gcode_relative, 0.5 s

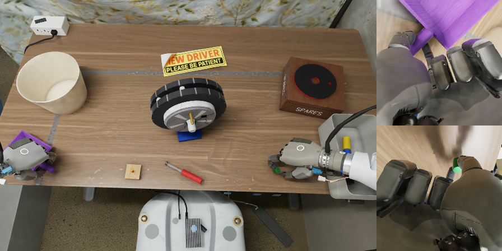R 356 -289 26, -12 13 -98, -77 -64 1, 13, tips -31 -161 230, -31 -183 232, -9 -152 134, 12 -153 130, 32 -156 123. L 369 482 29, 9 25 -96, 93 -38 -2, 15, tips -50 156 225, -51 182 227, -23 155 128, -2 156 126, 18 165 120. Camera 163 4 823, 41 0 -91, 0 -100 0

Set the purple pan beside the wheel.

T1 G91 G1 X0.3 Y0.7 Z-11.2 A-1.5 B1.2 C0.0 S0.0
T2 G91 G1 X2.6 Y-34.6 Z43.6 A-0.1 B-0.1 C-6.8 S0.0
